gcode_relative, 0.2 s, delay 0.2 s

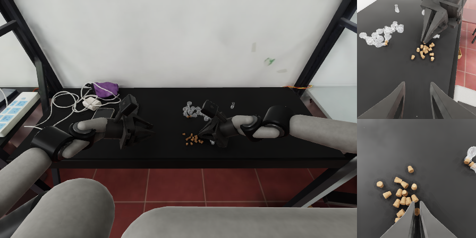R 458 -15 19, 27 72 -65, 94 -34 1, 6. L 421 152 81, 30 -86 -42, -94 -34 1, 30. Base. Camera 64 62 499, 70 1 -72, 1 -100 0

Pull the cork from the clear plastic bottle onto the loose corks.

T1 G91 G1 X0.4 Y-0.9 Z-0.7 A0.0 B0.0 C0.0 S20.9
T2 G91 G1 X0.0 Y0.0 Z0.0 A0.0 B0.0 C0.0 S30.4
